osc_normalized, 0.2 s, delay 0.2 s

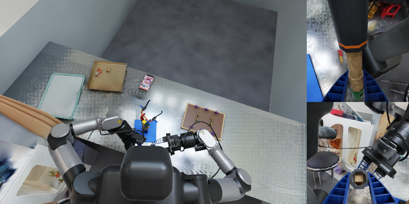R 210 -52 213, -19 97 -13, 96 21 16, 30. L 211 31 115, -49 -49 -72, -86 40 31, 24. Camera 30 -36 1193, 43 -1 -90, 1 -100 2

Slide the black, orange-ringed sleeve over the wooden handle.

[0.001, 0.048, -0.061, 0.000, 0.000, 0.000, 1.00, 0.000, 0.000, 0.000, 0.000, 0.000, 0.000, 1.00]
